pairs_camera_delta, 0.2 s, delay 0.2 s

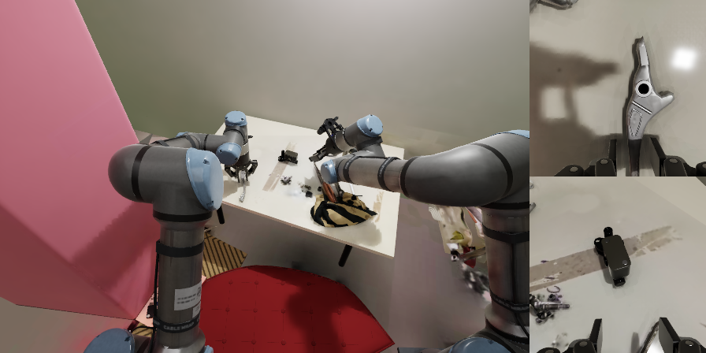R 210 -87 1170, -43 25 87, 68 -54 49, 52. L -94 9 1198, 2 67 74, 98 -16 12, 32. Camera 911, -2 -67 -74

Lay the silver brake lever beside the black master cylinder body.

R: position x=+25 y=+8 z=-32 rotation rx=-4.5 ry=+9.7 rz=+3.2 grip=+1 | L: position x=-1 y=+4 z=+4 rotation rx=-0.4 ry=+0.0 rz=+0.0 grip=-32
